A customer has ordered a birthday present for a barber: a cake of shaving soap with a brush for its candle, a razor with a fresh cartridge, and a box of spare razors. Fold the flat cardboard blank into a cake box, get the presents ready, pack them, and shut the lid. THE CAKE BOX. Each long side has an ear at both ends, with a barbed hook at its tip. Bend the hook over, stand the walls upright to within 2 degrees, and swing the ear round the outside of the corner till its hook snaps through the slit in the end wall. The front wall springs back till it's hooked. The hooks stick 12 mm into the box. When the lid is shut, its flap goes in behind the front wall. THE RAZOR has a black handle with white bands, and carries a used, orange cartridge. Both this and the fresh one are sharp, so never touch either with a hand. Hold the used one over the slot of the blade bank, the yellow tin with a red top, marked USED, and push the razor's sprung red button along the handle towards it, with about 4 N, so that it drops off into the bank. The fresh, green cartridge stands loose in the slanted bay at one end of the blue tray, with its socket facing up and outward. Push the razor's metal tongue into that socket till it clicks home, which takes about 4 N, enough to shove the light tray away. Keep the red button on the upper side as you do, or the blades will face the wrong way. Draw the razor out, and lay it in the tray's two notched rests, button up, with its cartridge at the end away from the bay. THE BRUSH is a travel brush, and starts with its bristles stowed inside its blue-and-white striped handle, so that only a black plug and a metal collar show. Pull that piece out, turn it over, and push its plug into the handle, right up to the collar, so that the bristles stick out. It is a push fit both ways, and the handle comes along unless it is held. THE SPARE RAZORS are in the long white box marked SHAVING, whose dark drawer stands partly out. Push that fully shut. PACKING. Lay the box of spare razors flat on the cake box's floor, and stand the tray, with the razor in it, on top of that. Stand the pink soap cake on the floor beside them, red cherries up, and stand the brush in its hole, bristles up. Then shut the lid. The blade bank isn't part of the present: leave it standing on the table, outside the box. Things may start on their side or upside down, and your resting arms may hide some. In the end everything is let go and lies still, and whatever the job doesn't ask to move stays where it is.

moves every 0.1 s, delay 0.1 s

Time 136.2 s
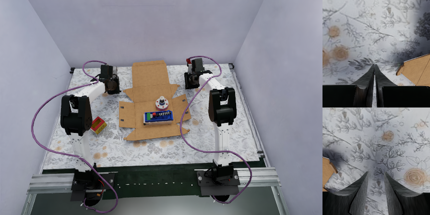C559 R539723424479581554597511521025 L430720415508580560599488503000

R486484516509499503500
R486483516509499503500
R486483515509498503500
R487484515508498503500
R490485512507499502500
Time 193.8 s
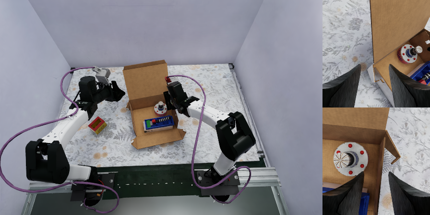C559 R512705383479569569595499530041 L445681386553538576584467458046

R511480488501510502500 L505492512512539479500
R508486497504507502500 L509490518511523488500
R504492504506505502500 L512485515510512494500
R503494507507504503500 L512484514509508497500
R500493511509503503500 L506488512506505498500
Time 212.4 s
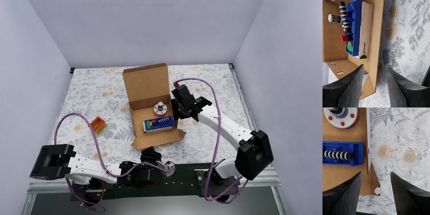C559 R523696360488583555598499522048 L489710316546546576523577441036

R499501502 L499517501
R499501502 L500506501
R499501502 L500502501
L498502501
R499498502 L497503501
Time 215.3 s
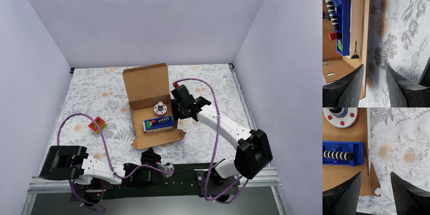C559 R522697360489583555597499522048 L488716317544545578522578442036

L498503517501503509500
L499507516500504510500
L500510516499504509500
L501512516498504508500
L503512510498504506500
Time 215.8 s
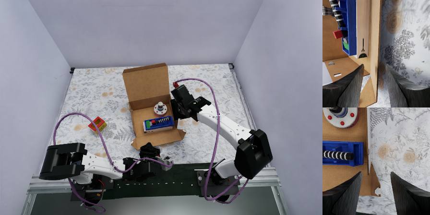C559 R522697360489583555597499522048 L485716324539547579517581444036

L504511504498504505500
L506509499499505504500
L506507498499504503500
L506506498499504502500
L505506498499504502500
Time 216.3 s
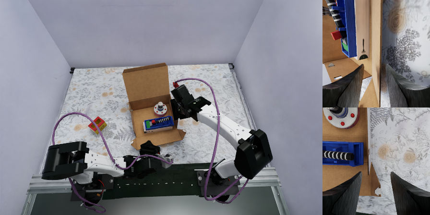C559 R522697360488583555597499522048 L485718327537549579514581443036

L505505498499503501500
L503503499
L502502499
hold
hold
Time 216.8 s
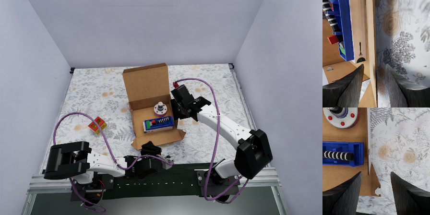C559 R522697360488583555597499522048 L486719326539550577511581442036

hold
hold
L496494503489502500464
L493489506479505500464
L493483509471505497477
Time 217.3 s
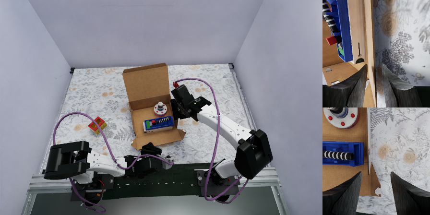C559 R522697360488583555597499522048 L486718327540552576511579440014

L495484506465505496500
L498492501463506497500
L500491500462505496500
L499491501463505495500
L498490501463505495498
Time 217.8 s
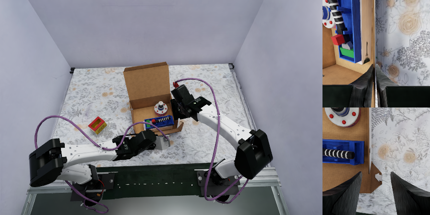C559 R522697360488583555597499522048 L484711335545571554518553417002

L499490502464504494498
L499490505464503494498
L499491507468502494498
L499491509473501495498
L499492508481501496498
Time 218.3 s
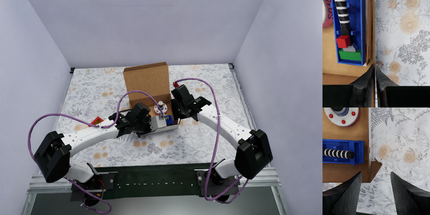C559 R522697360488583555597499522048 L482708342552582525521516404002

L499492508487500497498
L500493504492501498498
L500493501496501498498
L500493500
L501493500
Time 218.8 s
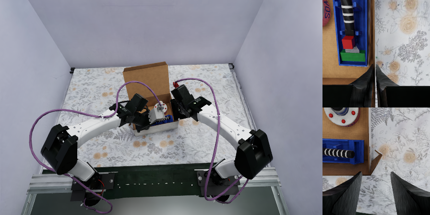C559 R522697360488583555597499522048 L482708345554583515522503403002

L501493500
L501493500
L501493500
L501493499
L502494499
L502496499
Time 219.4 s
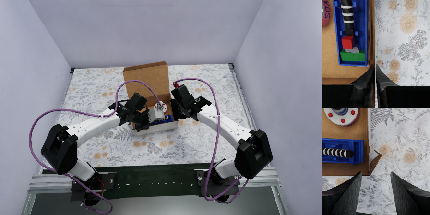C559 R522697360488583555597499522048 L481707345554583514522502402002

L502497499
L502498499
L502498499
L502498499
L502498499
L502498499
L502498499
L502498499
L501498499
L501498499
L501498499
L501498499
hold
R497504503501501501489 L501500500
R495508506501501501489 L501501500
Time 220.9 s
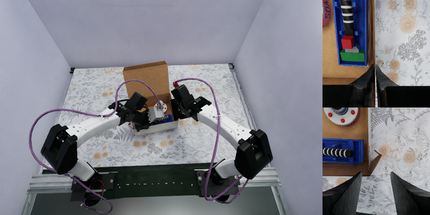C559 R522697360488583555597499522046 L481707345554583514522502402002

R495513507501501501492 L501502500
R496519506 L501504499
R498526503 L501504499
R500533499497501498500 L501503499
R501536496495501497500 L501504500
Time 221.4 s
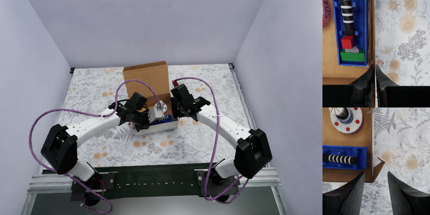C559 R520697363486580558597501522037 L481707345554583514522502402002

R500533495495501497500 L501503500
R497526497496501497500 L501504500
R494522498497501498500 L501503500
R495520496497501498500 L501503499
R497518495497500498500 L501503500
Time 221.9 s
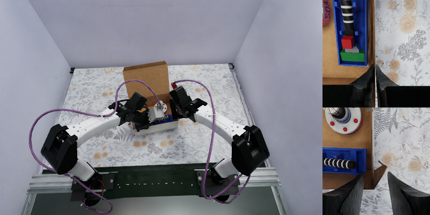C559 R519702364487581557598501522037 L481707345554583514522502402002

R499516495497500498500 L501502500
R500515495497500497500
R501515495497500497500
R501516495497500497500
R501515495497500498500
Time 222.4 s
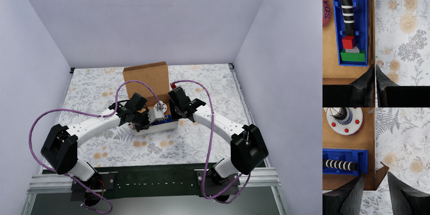C559 R518702364487581558598500521037 L481708345554583514522502402002

R501512495497500498500
R502511495497500499500
R502511494496500499500 L501499501
R502511494496500499500 L501499501
R502511493496500499500
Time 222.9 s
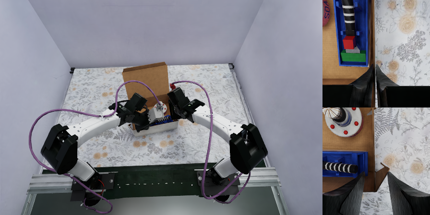C559 R518703364488580559598500521037 L481708345554583513523501403002

R502511493495500499500 L500499502
R502505493497499500500 L500499502
R501499492498498500500 L500499502
R505498490497498500500
R508497489496498499500
R509500488495498499500
R510504488494498498500
R509508489493498497500
R508511488492498497500
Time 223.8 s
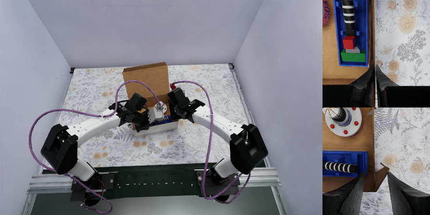C559 R518703364488580559598499521037 L481708345555583513522501402002

R507511488492498497500
R507511488492498497500
R507511488492498497500
R508511488492498497500
R505511489493498497500
R503511491494498498500
R501510492495498498500
R499510493496499498500
R499510493496499498500
R500510494495499499500
R500510493495498499500
R499510493495498499500
R500510493495498499500
R500510494495499499500
R500510494495499499500
R500510494495499499500
R501499493498499500500
R503488492501499502500
R506488490500499502500
R510488489498499501500
R508492491497499500500
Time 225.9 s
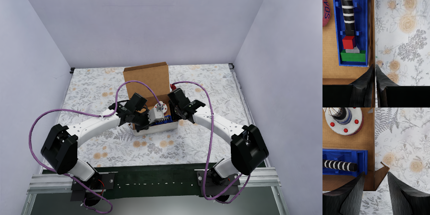C559 R519703363488581558598499521037 L481708345555583513521502402002

R506496495
R504499498498499500500
R503501501498499499500
R502504501
R502506502497499498500
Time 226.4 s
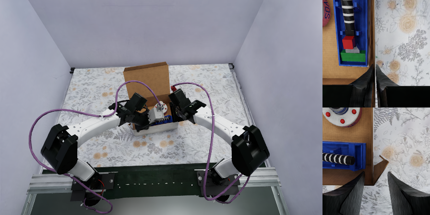C559 R520704360489583555598499522037 L481708345555583513521502402002

R501502502
R501498502
R501496501
R502495500
R502495501
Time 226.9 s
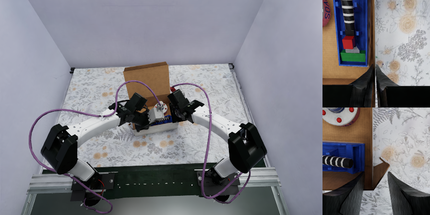C559 R520707361490584553598498522037 L481708345555583513521502402002

R502495500
R501495500
R501495500
R501495500
R500496500
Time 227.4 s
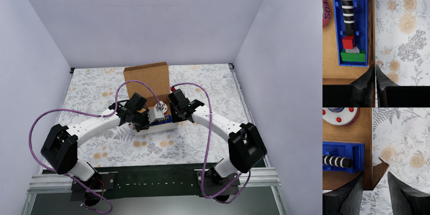C559 R520707361490585552597498523037 L481708345555582513521502402002

R500496500
R499497500
R499498501
R499498501
R499498501
R499498501
R499498501
R499498501
R499498501
R499498501
R499498501
R499498501
R499498501
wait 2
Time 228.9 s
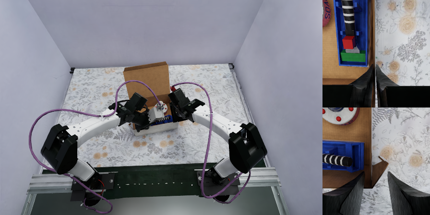C559 R521706361490585552597497523037 L482707345555582514522501402002

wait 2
R497500501502501501500
R495499502502501501500
R493499503503502502500
R492500505503502502500
R492500505503502502500
R492500505504501501500
R493500505504501501500
R494500505504501501500
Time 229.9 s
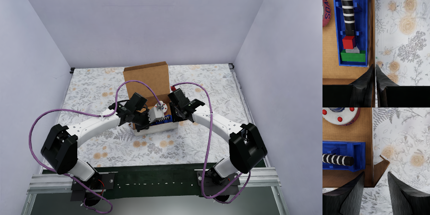C559 R520706360490585552598499522037 L482707345555582514522501402002

R495500506503501501500
R496500506503501501500
R496500505503501500500
R497501504
R498502503
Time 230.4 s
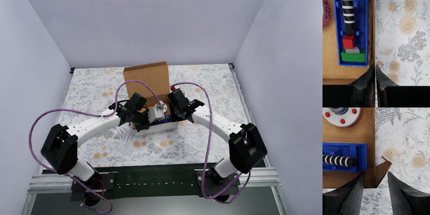C559 R519705361489584554598499521037 L482707345555582514522502402002

R498502503
R498502503
R498503502
R499503501
R499502500 L500501498
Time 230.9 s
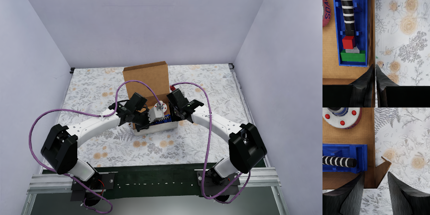C559 R519705362490583555598498520037 L482707345555582514523502403002

R500502499 L500500498
R500502499 L500500498
R500502499 L500500498
R500502499 L500500498
R501502498 L500500498
R501502498
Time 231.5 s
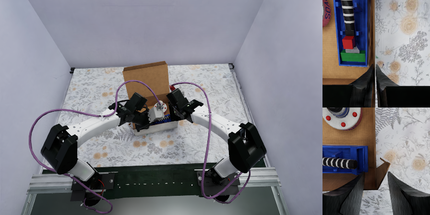C559 R518705362490583555598499520037 L482707345555582515523502403002

R501502498
R501502498
R501502498
R501501498
R501501498
R501501498499500500463
R501502498499500500463
R501501498499499500475
R501501498
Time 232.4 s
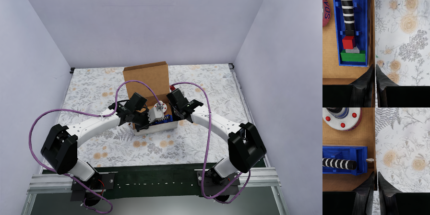C559 R518705362490583556598499520005 L481708345554583514522502402002

R501501498
R501501498
R501501498
R501501498
R502501498
R502501498
R502501498
R502501498
R502501498
R502501498
R502501498
R502501499
R502501499
R501501499
R501501498
R501501498
R501501499
R501501498
R501501498
R501501498
R501501498
R501501498
R501501498
hold
R501501499
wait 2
L500500500499499500522
L500500500499499500522
L500500501500500501519
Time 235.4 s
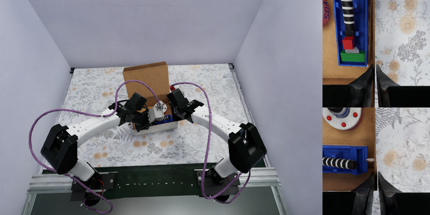C559 R518705362489583555598499521005 L482707345556582513523500403013

L495504503503501503500
L493506504503501504500
L493506504503501504500
L493506504503501504500
L489493500500498506500
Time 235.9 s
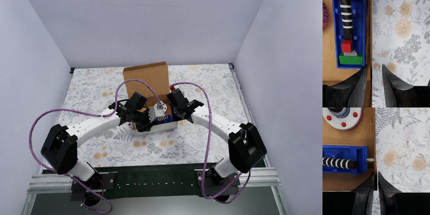C559 R518706362489583555598499521005 L483706344557581512523499403023

L485480496497495507500
L479469498494479509500
L475462502493463510500
L470469503492451510500
L468478503492444510500
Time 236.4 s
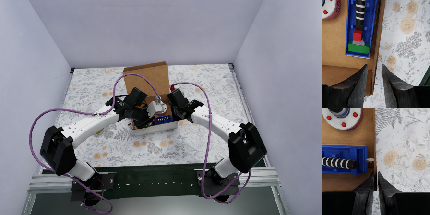C559 R518706362489583555598499521005 L479698346549585520538500408023

L466488503494442508500
L466493503496440507500
L466494504500439504500
L466493506504439501500
L466494506508439498500
